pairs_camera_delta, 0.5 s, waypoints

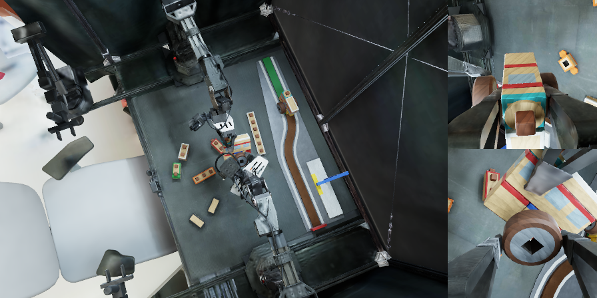R 60 40 1110, -24 -48 84, 60 -76 -26, 51. L 18 -6 1125, 13 84 52, -25 -48 84, 31. Camera 1349, 1 -20 -98

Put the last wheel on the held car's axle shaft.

R: position x=-2 y=-2 z=+2 rotation rx=+0.2 ry=-0.1 rz=-0.1 grip=-41 | L: position x=+0 y=+0 z=+0 rotation rx=-0.2 ry=+0.1 rz=+0.0 grip=-31
